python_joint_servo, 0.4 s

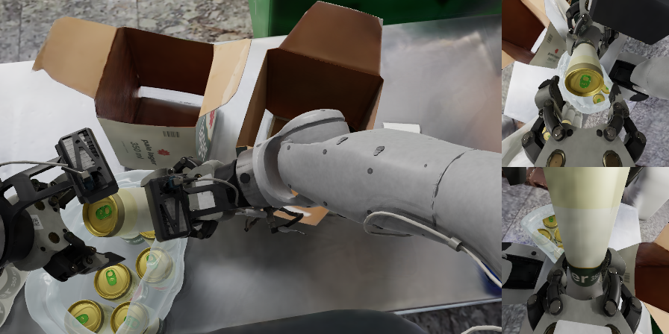R joints 59 -91 -65 -103 9 -24 -37, 378 112 260, -1 87 -48, 97 13 23, 62. L joints 85 40 -106 -123 -30 -31 -39, 345 169 332, 23 -49 -84, -92 -39 -3, 86. Camera 180 7 912, 35 -4 -94, -12 -99 0
right.servo_j([1.031, -1.597, -1.142, -1.791, 0.165, -0.426, -0.649])
right.gripper.move(0.062)
left.servo_j([1.476, 0.698, -1.847, -2.141, -0.517, -0.549, -0.689])
left.gripper.move(0.086)

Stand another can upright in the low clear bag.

right.servo_j([1.007, -1.625, -1.120, -1.790, 0.191, -0.397, -0.643])
right.gripper.move(0.032)
